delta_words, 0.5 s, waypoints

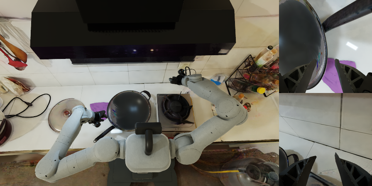R 257 989 680, -41 69 59, 89 17 41, 42. L -253 1119 397, 41 88 23, -77 47 -43, 41. Camera 1276, 1 87 48, 100 -1 0

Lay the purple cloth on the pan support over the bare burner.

R right 248 up 51 near 25 tipaway 4 cw 6 tipright 1 open 1 L right 0 tipaway 0 open 1
